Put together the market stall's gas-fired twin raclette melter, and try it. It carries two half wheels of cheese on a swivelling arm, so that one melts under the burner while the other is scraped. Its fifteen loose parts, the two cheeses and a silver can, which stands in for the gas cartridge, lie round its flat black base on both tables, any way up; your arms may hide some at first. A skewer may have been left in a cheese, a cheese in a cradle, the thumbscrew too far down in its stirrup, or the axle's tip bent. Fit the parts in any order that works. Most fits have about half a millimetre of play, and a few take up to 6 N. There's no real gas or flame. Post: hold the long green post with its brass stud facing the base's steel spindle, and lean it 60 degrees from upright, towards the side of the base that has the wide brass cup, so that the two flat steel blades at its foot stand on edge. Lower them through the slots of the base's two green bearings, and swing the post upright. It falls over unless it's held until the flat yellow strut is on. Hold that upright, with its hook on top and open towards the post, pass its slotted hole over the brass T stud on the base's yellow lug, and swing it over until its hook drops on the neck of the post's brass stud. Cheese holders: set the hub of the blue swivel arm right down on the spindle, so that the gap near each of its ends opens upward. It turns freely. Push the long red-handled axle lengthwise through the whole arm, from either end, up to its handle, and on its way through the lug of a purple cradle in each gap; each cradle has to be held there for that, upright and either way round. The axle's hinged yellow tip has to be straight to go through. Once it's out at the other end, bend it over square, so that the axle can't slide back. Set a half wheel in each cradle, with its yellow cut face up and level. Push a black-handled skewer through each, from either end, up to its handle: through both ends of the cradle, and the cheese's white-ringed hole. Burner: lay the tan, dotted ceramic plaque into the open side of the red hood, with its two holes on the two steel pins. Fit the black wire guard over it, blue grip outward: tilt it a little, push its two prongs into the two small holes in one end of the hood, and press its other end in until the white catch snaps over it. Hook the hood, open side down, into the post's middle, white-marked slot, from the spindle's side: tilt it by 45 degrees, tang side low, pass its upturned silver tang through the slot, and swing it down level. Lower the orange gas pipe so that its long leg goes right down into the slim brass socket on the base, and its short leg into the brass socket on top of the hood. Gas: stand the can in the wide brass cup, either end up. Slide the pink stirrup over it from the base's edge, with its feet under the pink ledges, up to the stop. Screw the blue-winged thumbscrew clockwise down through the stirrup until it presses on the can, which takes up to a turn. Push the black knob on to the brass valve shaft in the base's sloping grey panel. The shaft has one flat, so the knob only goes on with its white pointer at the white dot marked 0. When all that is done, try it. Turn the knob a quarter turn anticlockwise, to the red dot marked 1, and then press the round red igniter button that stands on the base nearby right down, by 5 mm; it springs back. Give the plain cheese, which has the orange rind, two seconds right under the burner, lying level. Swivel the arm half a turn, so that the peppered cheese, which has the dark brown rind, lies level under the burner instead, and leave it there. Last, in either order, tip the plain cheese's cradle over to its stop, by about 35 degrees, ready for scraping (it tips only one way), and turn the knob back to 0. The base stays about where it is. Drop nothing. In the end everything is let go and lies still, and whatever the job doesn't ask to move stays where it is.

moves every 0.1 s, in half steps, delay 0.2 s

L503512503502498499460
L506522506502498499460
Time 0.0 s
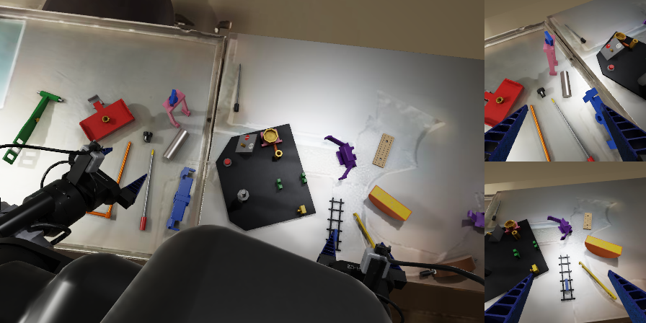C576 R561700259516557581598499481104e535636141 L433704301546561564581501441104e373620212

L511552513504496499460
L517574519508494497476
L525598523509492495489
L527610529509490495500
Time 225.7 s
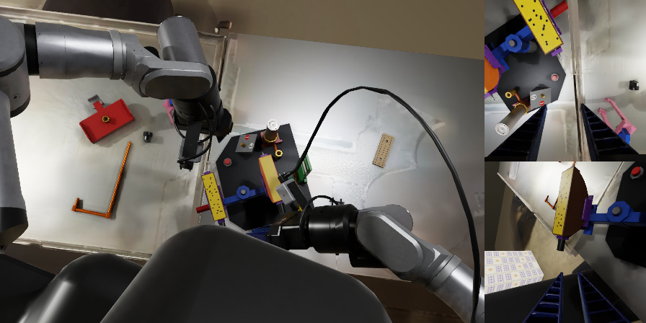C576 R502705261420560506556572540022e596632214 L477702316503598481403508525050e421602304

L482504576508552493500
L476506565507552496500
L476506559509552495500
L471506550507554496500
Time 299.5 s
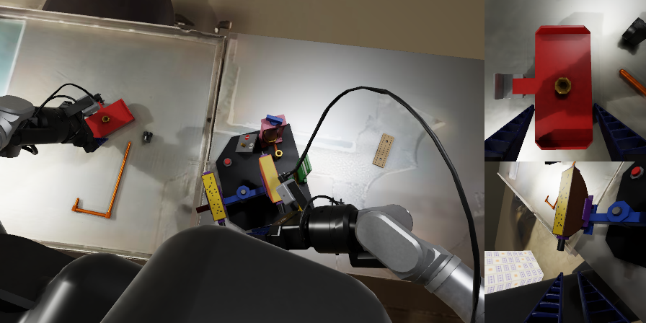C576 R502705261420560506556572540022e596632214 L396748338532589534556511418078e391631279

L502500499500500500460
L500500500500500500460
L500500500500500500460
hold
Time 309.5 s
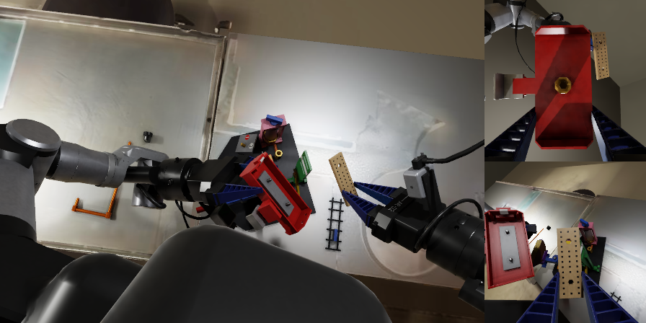C576 R544664280433554551573538556032e606590189 L511657282587453487543560567070e410641284

R433466496483466519490e499544577 L498506501
R442474497486472515490e495532572 L501504502
R454496495491484510490 L501504502
R462514494496492506490 L499504503
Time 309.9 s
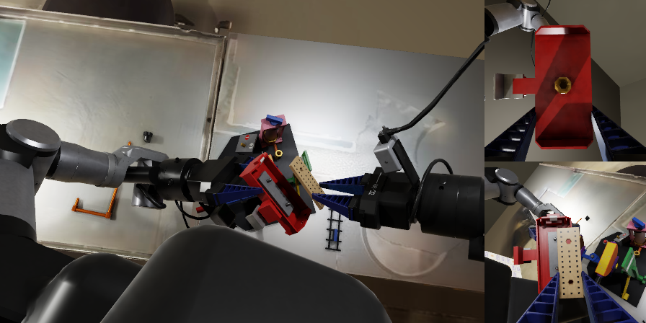C576 R528656277414547521548556567032e607601203 L511657281587453487543560567070e410641284

R474518492
R484514495
R490508497 Le496506493
R495502498 Le496506493
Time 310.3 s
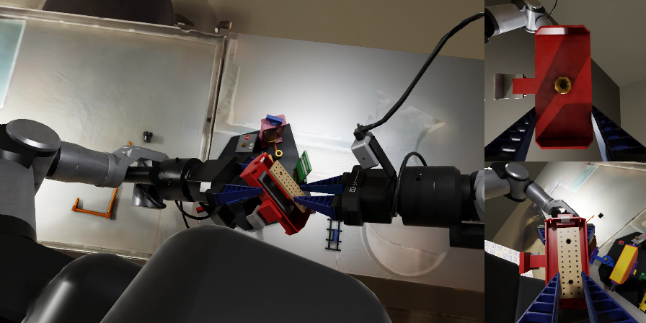C576 R521658276412545514541560568032e606605209 L511657281587453487543560567070e410642284

L499504503
hold
hold
hold
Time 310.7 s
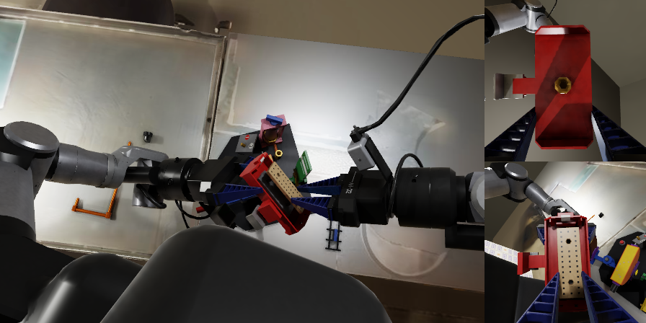C576 R520659275412544514541560568032e606606209 L511657282587453487543560567070e409642284

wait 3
R499502498
R499502496500502500490
R499502496
R499502496499502503490
R495506498
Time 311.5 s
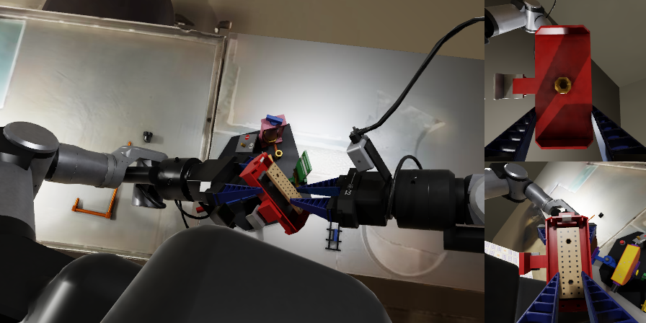C576 R520659275412544515542560568032e606606208 L511657282588454487542560568070e409642283

R493508498
R492508496
R494506496
R495504498
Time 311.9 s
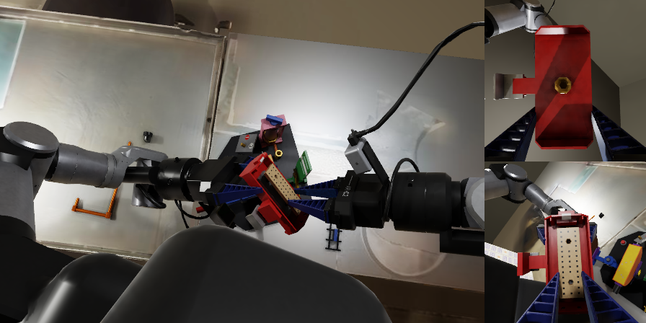C576 R519660275411544516542561567032e606606208 L511657282588454487542560568070e409642283

R493506498
R492508496
R492508496
R495506498
